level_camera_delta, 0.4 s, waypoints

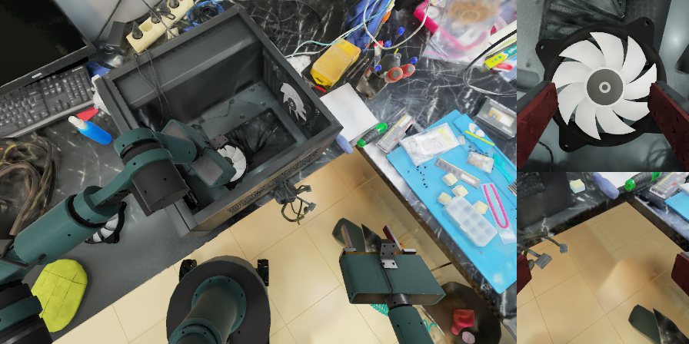R 241 524 -4, 1 62 79, 100 -1 -1, 86. L -95 545 179, 24 94 25, 71 0 -70, 54. Camera 651, 0 97 25, 100 0 0

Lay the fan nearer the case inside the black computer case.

L480410490501501499499
